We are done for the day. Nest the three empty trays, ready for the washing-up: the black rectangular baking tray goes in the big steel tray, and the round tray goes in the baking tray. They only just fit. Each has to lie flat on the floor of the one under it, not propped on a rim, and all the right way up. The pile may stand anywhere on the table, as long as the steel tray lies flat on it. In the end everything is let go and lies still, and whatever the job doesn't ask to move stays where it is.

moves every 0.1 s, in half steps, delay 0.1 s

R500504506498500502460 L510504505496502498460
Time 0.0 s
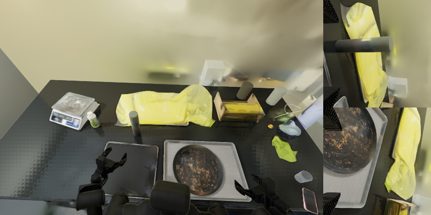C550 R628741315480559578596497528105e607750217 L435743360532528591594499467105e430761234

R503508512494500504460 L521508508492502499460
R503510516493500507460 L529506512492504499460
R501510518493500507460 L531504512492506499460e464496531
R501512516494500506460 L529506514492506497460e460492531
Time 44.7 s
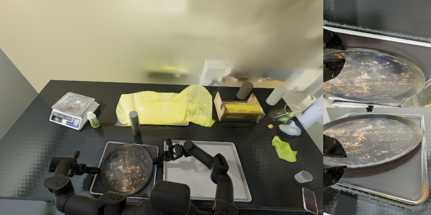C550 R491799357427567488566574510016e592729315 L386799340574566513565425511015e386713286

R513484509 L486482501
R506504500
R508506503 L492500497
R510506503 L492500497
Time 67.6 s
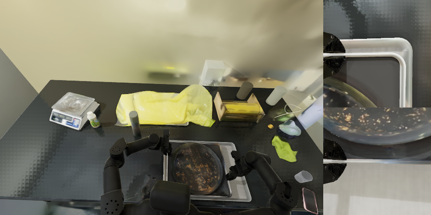C550 R634801327490599491599509495005e641699272 L520798374511599508599489495005e441718334

R509496507 L506498504e506484506
R507496507502498500496 L504496506
R507494507 L506496506
R507494507 L506496506
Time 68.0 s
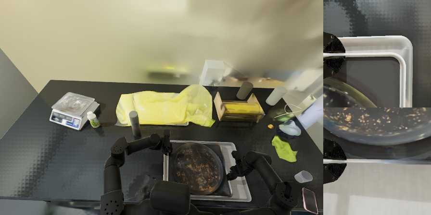C550 R636801327490599491599510496005e641698273 L521798374511599508599489495005e442716334

R507494507 L504496506
R507494507 L504496506
R507494507 L506498506
R507496507 L506498506
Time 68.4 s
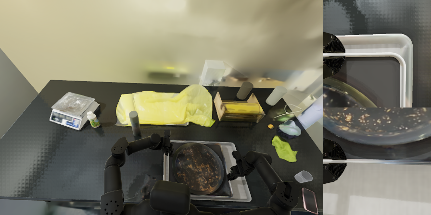C550 R636801327490599491599510496005e641698273 L522798374511599508599489495005e443716334

R507496507 L504496506
R507494507e498486504 L504496506
R506494506e498484504 L506496506
R509494507 L506496506
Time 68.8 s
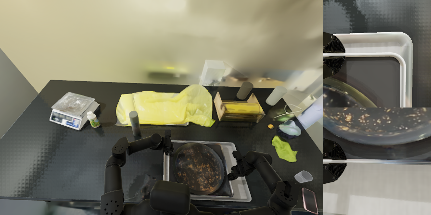C550 R637801327490599491599510496005e640697273 L523798374511599508599490495005e444716334

R505496508 L502498506
R503496508 L500498506
R502496506 L500496506
R502496506 L500496504
R502496506 L500498504
R502496506 L500498504
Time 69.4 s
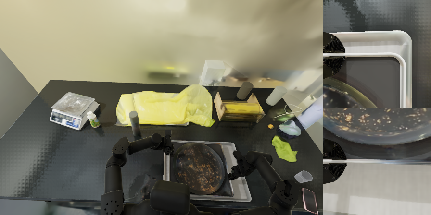C550 R638801327490599491599509496005e640696273 L524798374511599508599489496005e444716335

R500496504
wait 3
R500500502 L500502500
R500502502 L500504500
R502504500 L500506500
R502504500 L500508500500498500496
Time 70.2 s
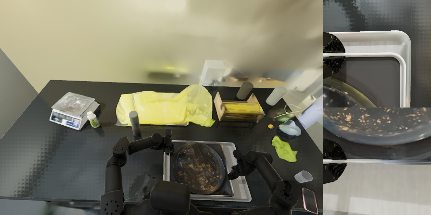C550 R638801328491599492600509497005e640696274 L524798375511599509599490496005e444716335

R502506498 L500508498
R500506498 L500508498
R502506498 L502506498
R502506498 L502506498
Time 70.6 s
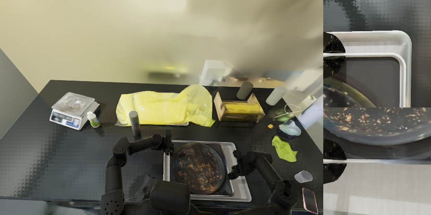C550 R639801328491599492600509497005e640696274 L524799375510599509599490496005e445717334

R502506496 L502508500
R502506496 L502508498
R500508496 L500508498
R500508496e498490506 L500508498
